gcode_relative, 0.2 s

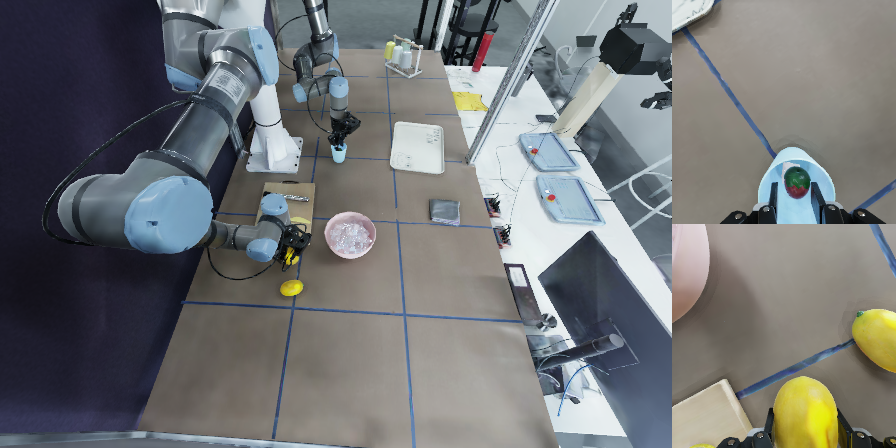R 163 -614 53, 0 1 -100, -43 -90 0, 58. L 326 -18 86, 0 0 -100, -59 -81 0, 35. Camera 382 -1137 1019, -4 57 -82, 100 6 -1

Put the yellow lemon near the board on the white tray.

T1 G91 G1 X0.0 Y0.1 Z11.0 A0.0 B0.0 C0.0 S17.9
T2 G91 G1 X-2.7 Y1.6 Z5.1 A-3.6 B-5.0 C0.3 S35.0
